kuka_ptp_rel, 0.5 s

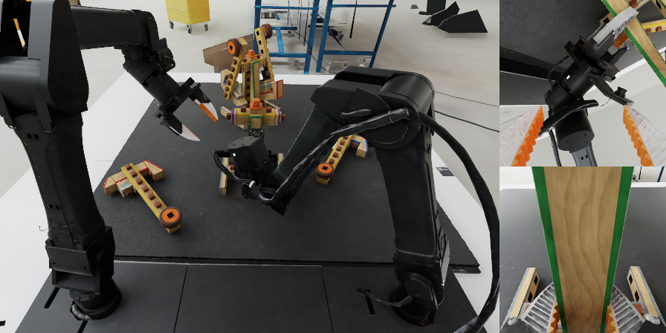R joints 58 117 46 45 50 20, 364 -1 113, 96 1 -27, 0 -100 -1, 31. L joints -7 105 93 -83 45 -54, 307 121 236, -17 -69 -70, 78 -53 33, 63. Camera -218 11 557, 77 0 -64, 1 -100 1

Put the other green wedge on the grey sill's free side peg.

R: PTP_REL {A1 -0.03, A2 -0.35, A3 0.03, A4 -0.79, A5 -0.13, A6 0.57}
R: GRIP(19.2)
L: GRIP(63.4)
